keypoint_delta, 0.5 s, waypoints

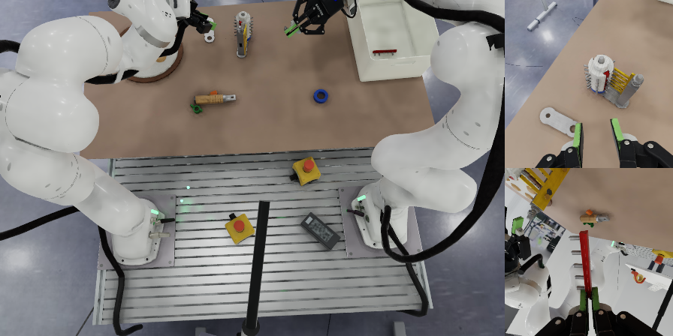R 105 876 688, -81 38 -45, 59 54 -60, 8. L -148 929 770, 54 75 38, 63 -6 -78, 40. Camera 1083, -1 96 29, 100 1 0

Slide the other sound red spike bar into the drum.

R476512531477453540458441540 L481506494511494486520487504
